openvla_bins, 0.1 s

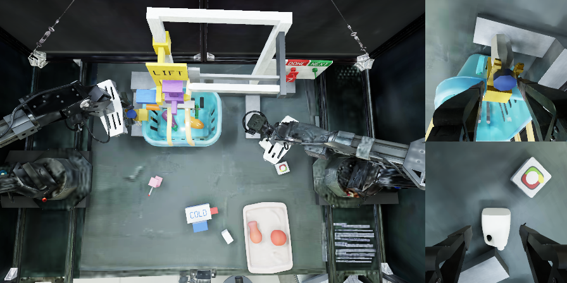R 211 13 857, 1 16 99, -52 84 -14, 59. L -245 -80 764, 18 8 98, -29 -95 13, 41. Camera 899, 3 -14 -99

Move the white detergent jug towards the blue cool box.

128 129 135 128 128 128 253 127 132 117 128 127 133 180
